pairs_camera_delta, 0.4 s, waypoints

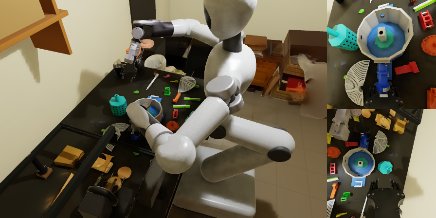R -208 -182 1232, -30 87 38, -95 -28 -10, 44. L -158 148 1192, -17 46 87, 93 36 -1, 47. Camera 976, 0 -72 -69

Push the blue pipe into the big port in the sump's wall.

R: position x=+0 y=+0 z=+0 rotation rx=+0.1 ry=+0.0 rz=+0.1 | L: position x=+2 y=-5 z=+5 rotation rx=+0.1 ry=+0.1 rz=+0.0 grip=-44
